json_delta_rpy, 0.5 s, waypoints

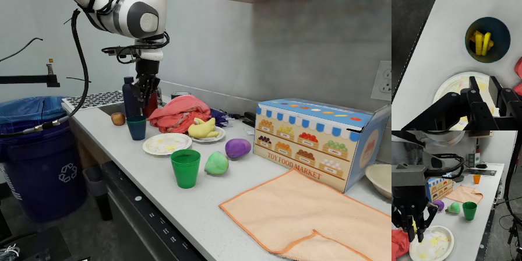R 546 339 157, -7 23 -97, 94 34 1, 21. Camera 163 -340 351, 63 68 -37, 73 -69 -2

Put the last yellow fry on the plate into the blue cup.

{"arm": {"position": {"x": -3.3, "y": -6.0, "z": 2.2}, "rotation": {"roll": -0.6, "pitch": 0.6, "yaw": -0.3}, "grip": 0.23}}
